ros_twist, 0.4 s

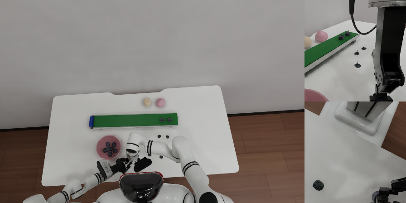R 230 83 70, -8 14 -99, -45 88 16, 1. L 223 99 57, 41 -74 -53, -88 -48 0, 23. Camera 65 -43 1296, 40 -2 -92, -8 -100 -1

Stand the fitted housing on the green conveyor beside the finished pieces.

right_twist: {linear: {x: 0.002, y: 0.002, z: -0.001}, angular: {x: 0.00, y: 0.02, z: 0.01}}
right_gripper: {position: 0.009}
left_twist: {linear: {x: 0.000, y: -0.001, z: 0.001}, angular: {x: 0.00, y: 0.00, z: 0.00}}
left_gripper: {position: 0.017}
